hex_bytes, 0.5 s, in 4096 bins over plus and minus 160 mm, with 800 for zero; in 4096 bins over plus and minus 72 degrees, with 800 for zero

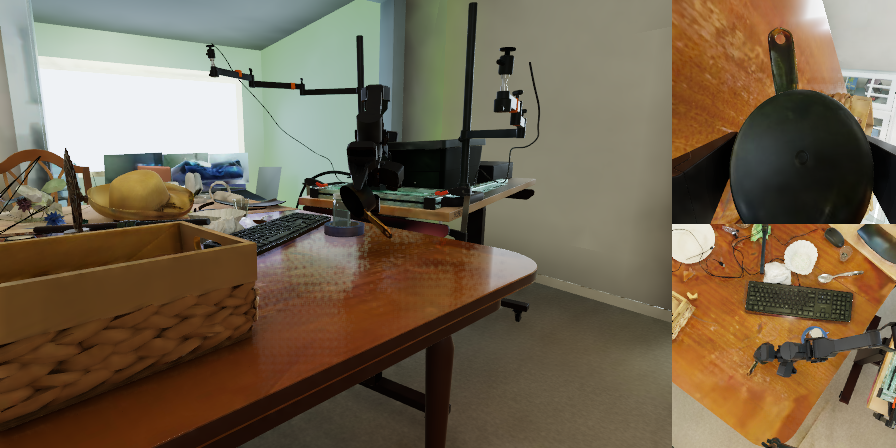R 50 113 851, -18 55 -82, -11 -84 -54, 73. Camera 229, 0 19 98, 100 0 0

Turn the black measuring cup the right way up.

9E28E083C7017E21D2315
